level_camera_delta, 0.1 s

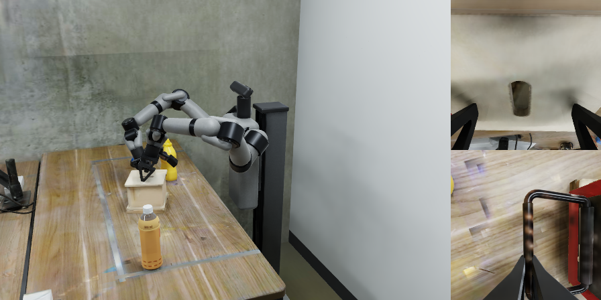R -336 766 1771, 38 91 -16, 1 -18 -98, 6. L -322 693 1616, -33 95 0, 3 1 -100, 89. Base. Camera 832, 0 34 94, 100 0 0

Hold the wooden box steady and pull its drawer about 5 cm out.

R499500507500500500494 L503507499500500497500 B500500500
